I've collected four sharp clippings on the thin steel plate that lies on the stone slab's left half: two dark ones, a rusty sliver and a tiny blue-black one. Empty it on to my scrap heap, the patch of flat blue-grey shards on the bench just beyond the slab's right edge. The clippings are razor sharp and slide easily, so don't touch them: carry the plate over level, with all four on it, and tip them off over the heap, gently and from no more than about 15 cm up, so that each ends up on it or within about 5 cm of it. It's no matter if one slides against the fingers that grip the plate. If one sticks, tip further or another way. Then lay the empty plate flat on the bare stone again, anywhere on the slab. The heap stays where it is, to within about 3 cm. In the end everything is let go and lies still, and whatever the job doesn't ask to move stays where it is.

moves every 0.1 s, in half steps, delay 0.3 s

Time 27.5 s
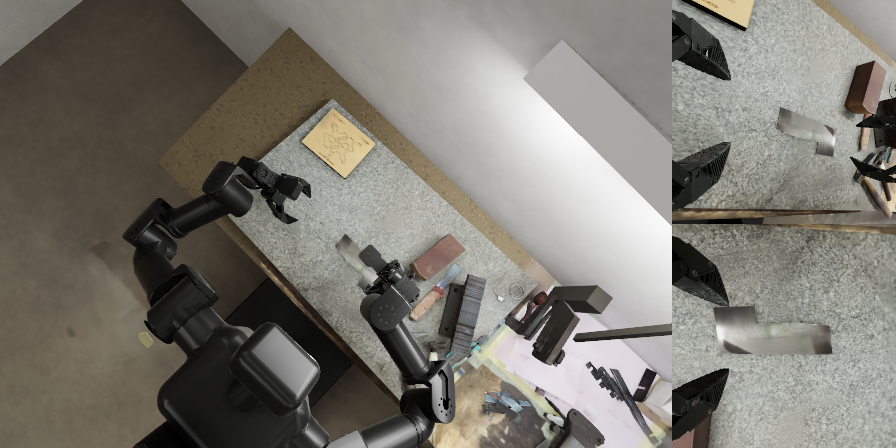C581 R535834261487598512572502570077e556773181 L479823312550582473453500412078e380783281

hold
hold
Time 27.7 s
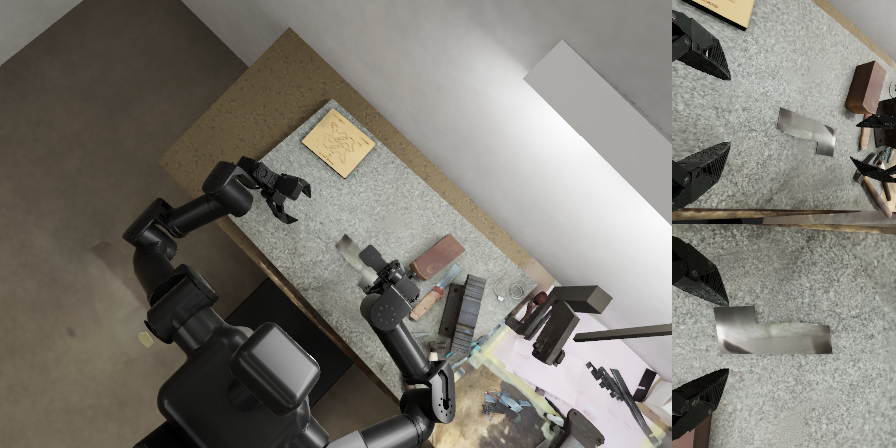C581 R535834261487598512572501570077e556773181 L479823312550582473453500412078e380783281

hold
hold
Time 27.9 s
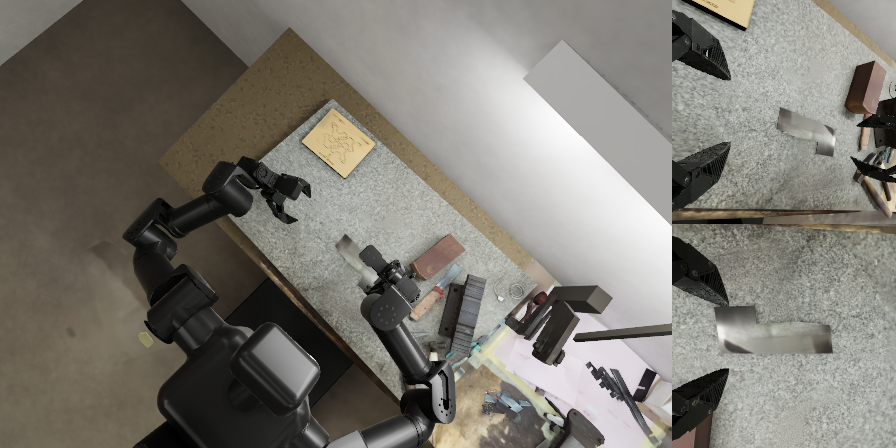C581 R536834261487598512572501569077e556773181 L479823312550582473453500412078e380783281

hold
hold
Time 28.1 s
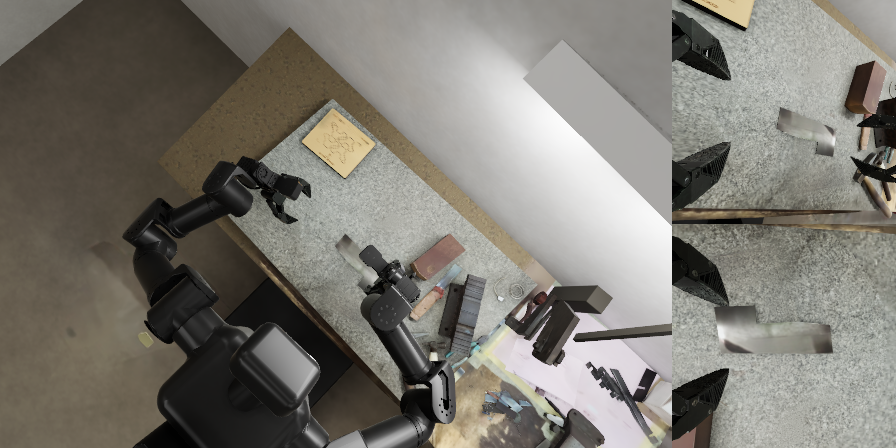C581 R536834261487598512572501569077e556773180 L479823312550582473453500412078e380783281

hold
hold
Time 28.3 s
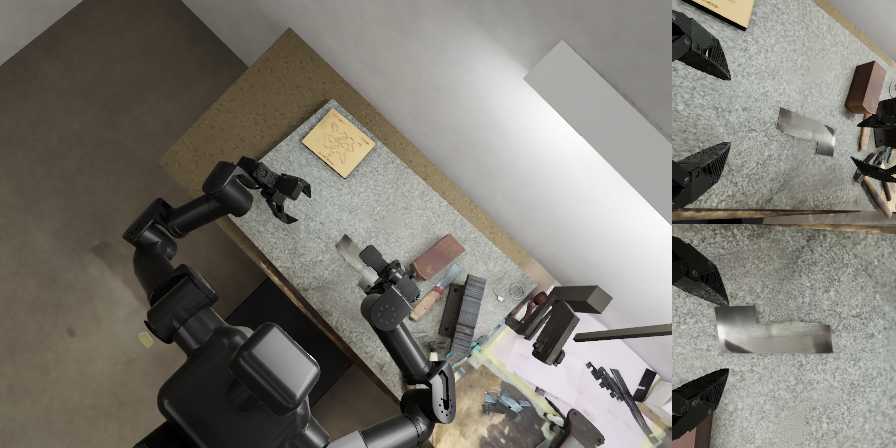C581 R536834261487598512572501569077e556773180 L479823312550582473453500412078e380783281

hold
hold
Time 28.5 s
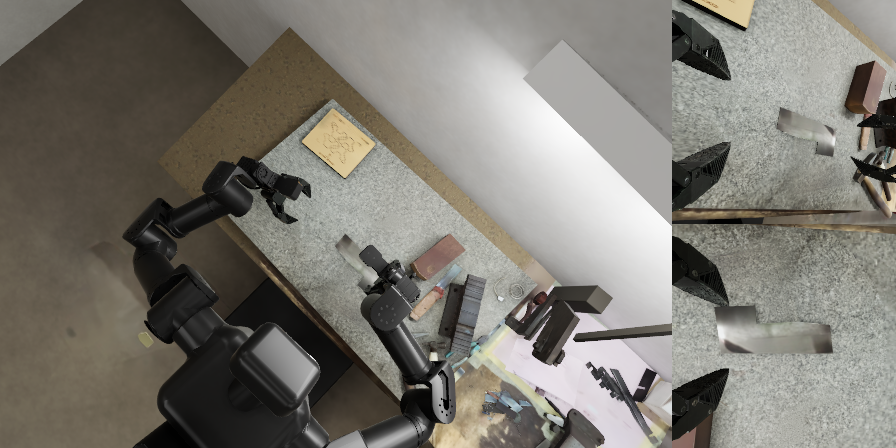C581 R536834261487598512572501569077e556773180 L479823312550582473453500412078e380783281

done
